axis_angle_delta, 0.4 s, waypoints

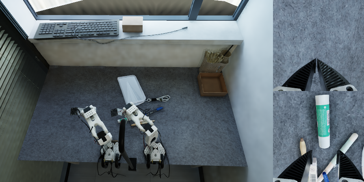R 163 19 56, 2 -1 -100, 98 22 2, 29. L 167 223 79, 21 12 -97, 98 1 21, 0. Camera -154 -37 927, 48 2 -88, 1 -100 -2

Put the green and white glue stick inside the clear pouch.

right position: 0.0 -0.1 -4.1; rotation: -0.58 0.78 -0.24 0.6; gripper: 3.0
left position: 0.3 0.3 0.7; rotation: -0.57 0.82 -0.02 0.1
